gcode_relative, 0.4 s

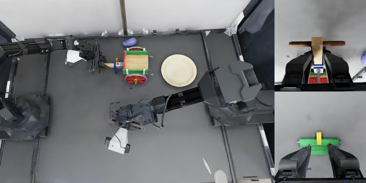R -60 5 53, 0 0 -100, 35 94 0, 31. L 225 99 54, -3 -46 -89, 100 -7 0, 15. Camera -162 -30 810, 31 -1 -95, -6 -100 -1

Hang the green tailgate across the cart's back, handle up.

T1 G91 G1 X0.1 Y-0.7 Z-0.1 A0.0 B0.0 C0.0 S32.4
T2 G91 G1 X0.0 Y0.0 Z0.0 A0.0 B0.0 C0.0 S0.0
